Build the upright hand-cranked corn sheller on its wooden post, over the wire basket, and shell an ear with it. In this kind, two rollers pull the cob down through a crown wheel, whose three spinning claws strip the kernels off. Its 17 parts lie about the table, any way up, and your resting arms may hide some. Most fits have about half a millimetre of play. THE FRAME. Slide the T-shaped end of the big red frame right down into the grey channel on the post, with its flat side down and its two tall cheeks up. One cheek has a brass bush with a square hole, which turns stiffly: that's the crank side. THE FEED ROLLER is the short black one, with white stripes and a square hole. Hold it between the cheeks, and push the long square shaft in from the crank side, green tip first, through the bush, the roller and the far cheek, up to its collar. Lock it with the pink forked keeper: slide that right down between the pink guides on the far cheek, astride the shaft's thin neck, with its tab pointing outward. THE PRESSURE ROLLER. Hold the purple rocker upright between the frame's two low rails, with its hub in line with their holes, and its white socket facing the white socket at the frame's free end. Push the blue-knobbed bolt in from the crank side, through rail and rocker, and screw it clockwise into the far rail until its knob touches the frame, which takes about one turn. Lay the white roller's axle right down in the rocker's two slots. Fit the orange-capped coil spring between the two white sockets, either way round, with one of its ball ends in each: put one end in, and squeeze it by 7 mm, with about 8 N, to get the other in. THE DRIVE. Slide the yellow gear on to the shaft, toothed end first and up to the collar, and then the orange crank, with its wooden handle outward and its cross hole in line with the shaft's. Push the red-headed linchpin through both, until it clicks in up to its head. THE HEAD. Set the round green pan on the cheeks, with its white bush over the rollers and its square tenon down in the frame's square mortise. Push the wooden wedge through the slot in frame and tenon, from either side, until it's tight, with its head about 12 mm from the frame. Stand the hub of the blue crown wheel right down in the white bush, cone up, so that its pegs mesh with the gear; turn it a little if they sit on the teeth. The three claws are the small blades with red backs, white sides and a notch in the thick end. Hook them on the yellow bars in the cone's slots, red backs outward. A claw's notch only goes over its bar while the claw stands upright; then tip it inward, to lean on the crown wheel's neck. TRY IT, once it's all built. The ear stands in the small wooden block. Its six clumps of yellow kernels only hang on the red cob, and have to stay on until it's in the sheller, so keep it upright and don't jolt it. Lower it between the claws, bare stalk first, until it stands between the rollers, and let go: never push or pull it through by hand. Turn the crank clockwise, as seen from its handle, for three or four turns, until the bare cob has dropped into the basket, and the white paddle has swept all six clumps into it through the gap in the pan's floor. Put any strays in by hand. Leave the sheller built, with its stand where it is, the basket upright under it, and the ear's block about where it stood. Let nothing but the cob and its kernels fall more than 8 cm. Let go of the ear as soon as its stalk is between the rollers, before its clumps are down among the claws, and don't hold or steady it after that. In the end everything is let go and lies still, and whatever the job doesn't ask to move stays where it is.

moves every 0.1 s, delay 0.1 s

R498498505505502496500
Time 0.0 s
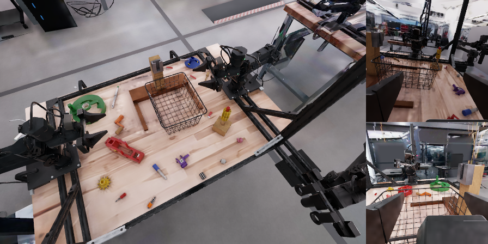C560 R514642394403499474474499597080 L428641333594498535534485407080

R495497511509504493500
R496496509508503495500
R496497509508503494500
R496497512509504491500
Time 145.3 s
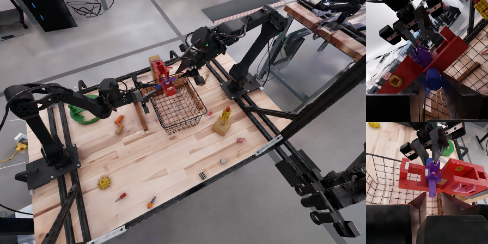C560 R494635388425566491460466585019 L473644381591500541523583449019

L500500501548498523490
L500499502549498523490
L500499501549499523490
L501498501549499522490
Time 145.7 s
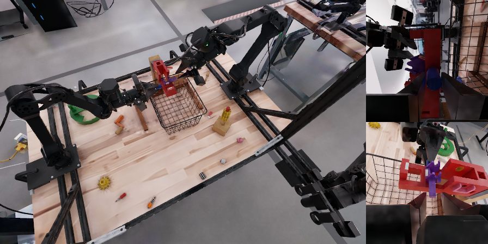C560 R494635388425566491460466585019 L473644382591501542493599513020

L501500501549499522490
L501499501549498522490
L501498500529499513490
L500498501510499505490
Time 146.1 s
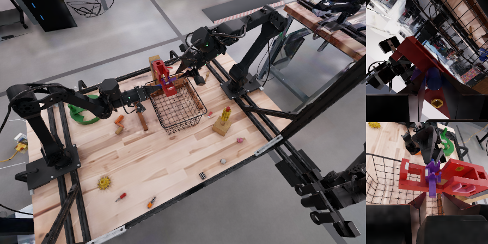C560 R494635388425566491460466585019 L474644382591500542468566568020

hold
hold
hold
hold
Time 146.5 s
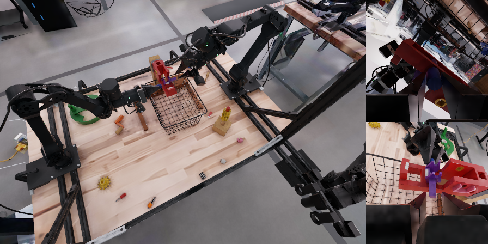C560 R494635388425566491460466585019 L474643381591501542466562571019

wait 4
L500500500500500499514
L500500501500500500511
L500500501500500500508
hold
hold
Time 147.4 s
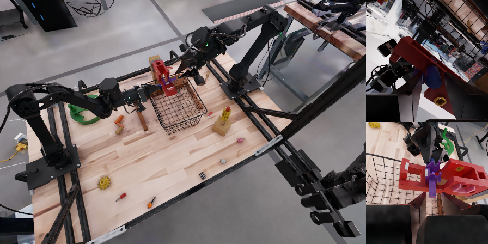C560 R494635388425566491460466585019 L473643382590500543466562570029

hold
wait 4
L494501498
L484502493
L482500490
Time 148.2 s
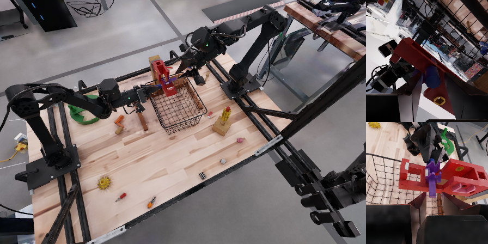C560 R494635388425566491460466585019 L473643382590501543466562570029

L490499494
L498499498
L500498500
hold
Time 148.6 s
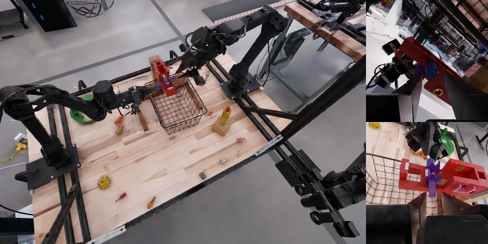C560 R494635388425566491460466585019 L468644380590501543466562570029

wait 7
R505496500500500500510
R509493502500500500510
R511490501500500500506
R511490501
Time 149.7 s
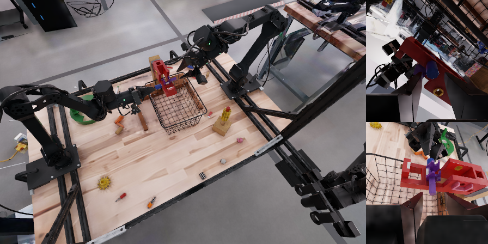C560 R496633388425566491460466585027 L468643379590500543466562570029

R512490501
R508492502
R508493501
R510491500
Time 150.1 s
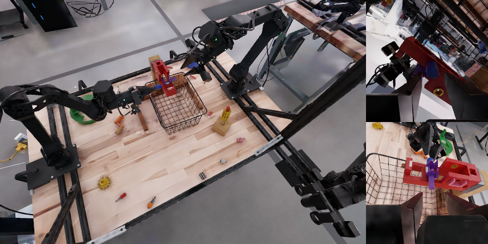C560 R500629389425566492460465585028 L468643380590500543466562570029

R512489501
R512491501
R511490501
R509492501
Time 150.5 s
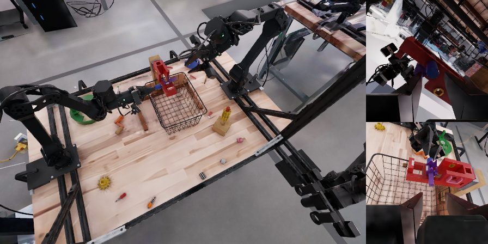C560 R504626389425566492460465585028 L468643380590500543466562570029

R504495501
hold
hold
hold
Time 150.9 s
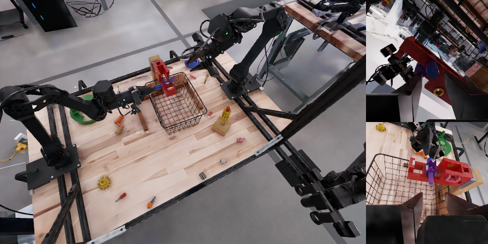C560 R506624389425566492460465585028 L468643379590500543466562570029

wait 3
R499500497500499499500
R496503488502495498500
R492504475504489497500
R490508462506483495500
R488512451507478494500
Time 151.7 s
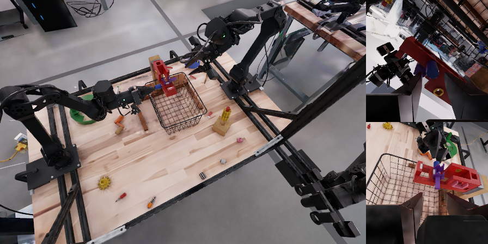C560 R504625383428568487451464580028 L468643379590500543466562570029

R488516441509474493500
R491522433510471493500
R495528427510469493500
R500535422509467494500
